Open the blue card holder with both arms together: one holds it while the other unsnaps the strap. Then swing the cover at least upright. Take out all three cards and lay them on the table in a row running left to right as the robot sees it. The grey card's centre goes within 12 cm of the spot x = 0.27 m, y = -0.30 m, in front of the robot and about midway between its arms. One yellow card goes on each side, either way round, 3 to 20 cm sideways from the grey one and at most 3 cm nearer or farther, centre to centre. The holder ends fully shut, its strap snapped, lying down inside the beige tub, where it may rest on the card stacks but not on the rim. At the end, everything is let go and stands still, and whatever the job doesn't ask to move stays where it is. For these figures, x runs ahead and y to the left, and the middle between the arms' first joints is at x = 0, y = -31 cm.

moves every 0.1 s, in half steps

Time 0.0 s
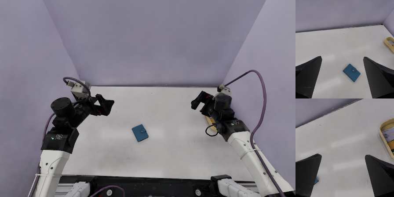C549 R573651373498540592591539485091 L452622359539511591591480464092

L515526498497492502500
L532550495495484503500
L539560496493480504500
L531558498496472505500
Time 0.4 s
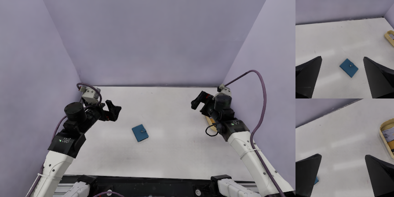C549 R573651373498540592591539485091 L460632357539518590592481465092

L517548506500462504500
L514544508502462503500
L516546507503462501500
L513544511503458501500
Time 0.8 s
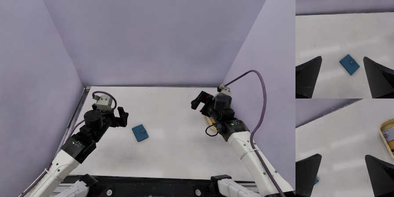C549 R573651373498540592591539485091 L465642355529524593595485474092

L518548510502460499500
L524552509502462499500
L519552509503460498500
L523558507503460498500
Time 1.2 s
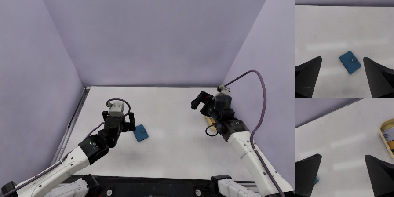C549 R573651373498540592591539485091 L473656355515529595599490488092

L525554506504462495500
L526554505504462495500
L528556504502462496500
L514534504504470495500
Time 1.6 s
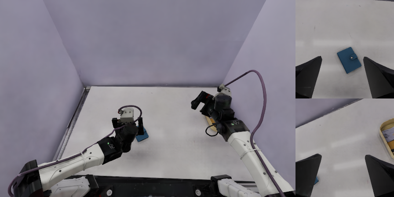C549 R573651373498540592591539485091 L479668354502532595600494500092

L514536504504470495500
L516534504505468492500
L529550502504468495500
L537558499501468497500
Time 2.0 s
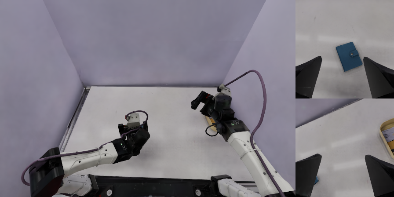C549 R573651373498540592591539485091 L483679353491535593599497511092

L533550501502464496500
L527536503504466495500
L517534502503466498500
L506532499503470501500
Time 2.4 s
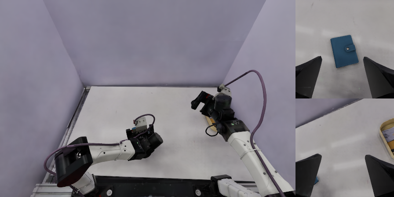C549 R573651373498540592591539485091 L490689353479538590597497524092

L502526499502472503500
L499520498503476505500
L495512499504478507500
L493504500504480507500
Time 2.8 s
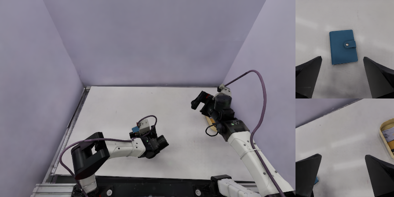C549 R573651373498540592591539485091 L492696353470540587594497534092

L490498499505482509500
L490496499505484509500
L490496499505486509500
L491496501504488511500
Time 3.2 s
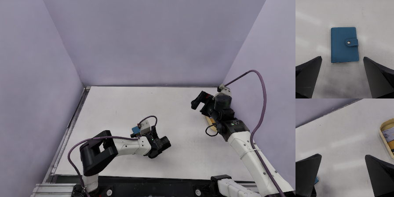C549 R573651373498540592591539485091 L492699353464542583591498540092

L491494501504490511500
L494488501506492510500
L491482501506496510500
L494478501507498508500
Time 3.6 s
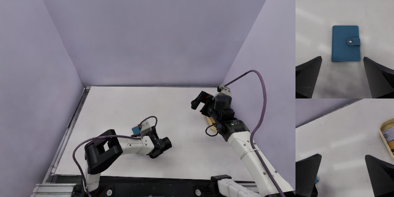C549 R573651373498540592591539485091 L491701352461542582590499544092

L495478503507498508500
L495478503507500508500
L495478503506500510500
L496480505505500509500
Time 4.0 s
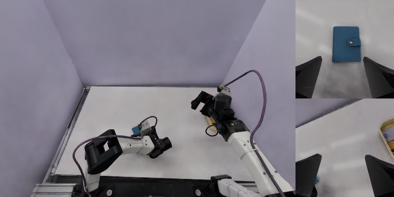C549 R573651373498540592591539485091 L491700352460541582590499544092

L498484504504500507500
L497492502503500505500
L496498500
hold
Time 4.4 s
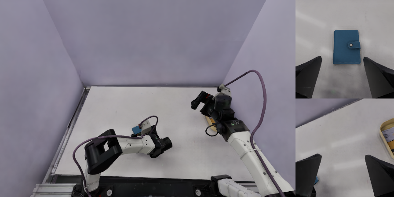C549 R573651373498540592591539485091 L491698353459538583590501544092

hold
L502504499
hold
hold
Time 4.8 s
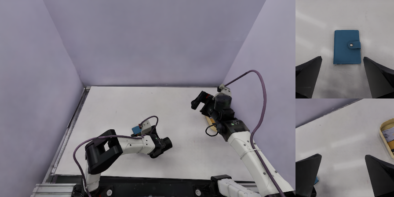C549 R573651373498540592591539485091 L491698353459538583590501544092

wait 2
L503514510502500499500
L507526519503500501500
L507526519
L504530519504500502500
L501526513
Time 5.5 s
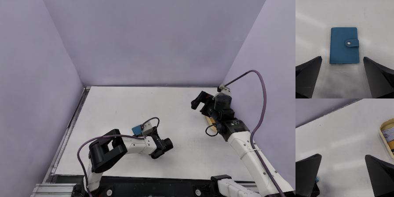C549 R573651373498540592591539485091 L492702354459537583590501543092

L498524513505500501500
L494522510
L491522508
L486524504
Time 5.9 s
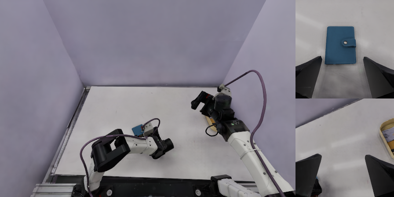C549 R573651373498540592591539485091 L494704355460536584590499543092

L485526502
L484526500
L485524502
L484522500
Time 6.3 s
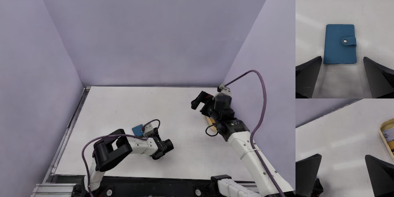C549 R573651373498540592591539485091 L494707355460536584590499543092

L484518500
L482514501
L482512501
L482510501
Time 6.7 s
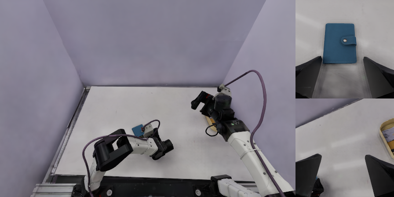C549 R573651373498540592591539485091 L494707355460536584590498543092

L482510501
L482510501499498505500
L484508500
L489504502
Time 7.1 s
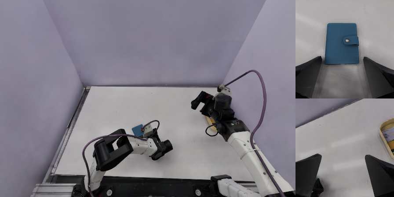C549 R573651373498540592591539485091 L493708355459535584590500544092

L494502501
L496502500
hold
hold
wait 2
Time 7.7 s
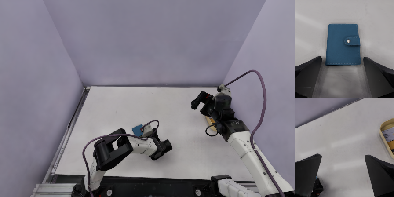C549 R573651373498540592591539485091 L492709355459535584590500544092

L500500500500500500470
L500500500500500500470
L500500500500500500479
L500500500500500500489
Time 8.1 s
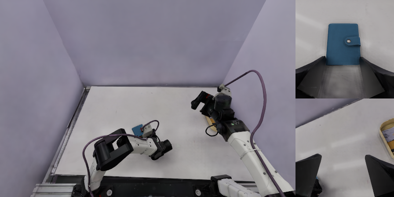C549 R573651373498540592591539485091 L492709355459535584590501544074

L500500500500500500488
L500500500500500500488
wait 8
R475518501496486493500 L500490500
R449536500492472486500 L500478500
R453536500492474486500 L500478500
R439546499491466480491 L497470502500514500490
R434548499491462477491 L493464504502526499490
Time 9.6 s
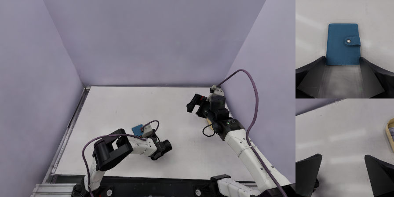C549 R567656373490545589594533494086 L491708355460535585591502542074

R443536501495466480494 L493464504501526497490
R438542502494462478495 L501462513501532495490
R434542502494460478495 L517464520502538487490
R442532504498466480500 L519470517501534486490
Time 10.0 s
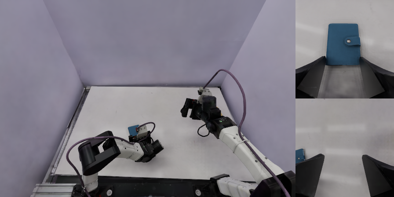C549 R558664372479553582597524509079 L483707354468535588595510530074

R434536502498462480494 L524468521503538482490
R430532504498462480494 L534466526504542479490
R439524506500466484500 L528474520503540482490
R430528507500464484495 L531472521505542481490
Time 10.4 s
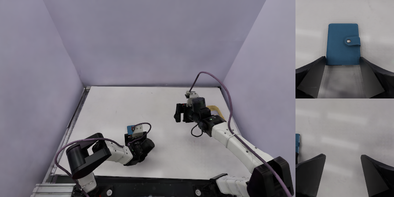C549 R550672371472560575596517522073 L479708355479536591598510519074

R427520510502462483495 L533476520505546481490
R433508512505464485500 L535478516505544481490
R425508514505462485494 L540482513503548482490
R422508513505460485495 L547486512503550485490
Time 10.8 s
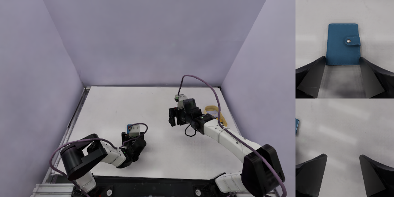C549 R540681370465567566592510538066 L477708357492536593600508506074

R425502514505464488500 L549488508503550485490
R419510513502462487495 L552490506501542486490
R419514508501460486495 L552494502502534487490
R426512509501464486500 L549498501500528488490
